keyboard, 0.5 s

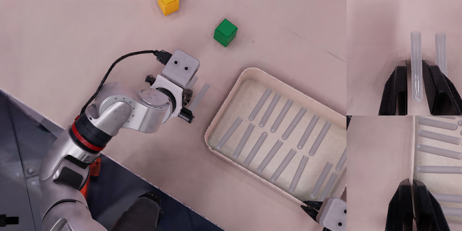R 233 879 70, -64 65 42, 46 -13 88, 4. L 21 910 290, 37 81 46, 84 -9 -53, 17. Camera 922, 0 97 26, 100 0 0

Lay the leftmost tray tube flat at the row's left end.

R> x4 L> a1 r32 w3 x1
